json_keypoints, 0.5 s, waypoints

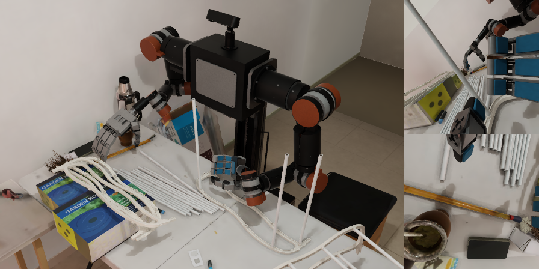R 347 -368 95, -23 -17 -96, -83 54 11, 142, tips -102 -34 149, -166 -203 125, -135 -219 125, -104 -236 124. L 244 113 108, 67 -74 4, -74 -67 -2, 14, tips -99 71 132, -87 95 122, -61 110 119, -33 121 110. Camera 1417 1106 1380, -62 -55 -56, -67 75 0
{"right": {"points": [374.9, -348.5, 210.5, 415.0, -412.3, 86.8, 279.9, -324.4, 103.8], "thumb": [-101.9, -34.2, 149.3], "index": [-166.2, -203.5, 124.7], "middle": [-134.7, -218.9, 124.8], "ring": [-104.4, -235.5, 123.7]}, "left": {"points": [163.4, 201.5, 103.6, 231.4, 101.3, 107.6, 256.4, 124.0, 108.1], "thumb": [-99.1, 71.2, 131.8], "index": [-86.6, 95.0, 121.7], "middle": [-60.5, 109.7, 119.1], "ring": [-33.1, 121.2, 110.3]}}

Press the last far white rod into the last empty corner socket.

{"right": {"points": [389.2, -347.3, 151.8, 429.0, -411.5, 28.3, 294.1, -323.7, 45.2], "thumb": [-101.8, -34.5, 149.2], "index": [-166.5, -203.9, 124.4], "middle": [-134.8, -219.1, 124.7], "ring": [-104.7, -235.9, 123.4]}, "left": {"points": [143.2, 226.6, 136.4, 244.7, 161.2, 125.4, 257.0, 191.4, 113.8]}}
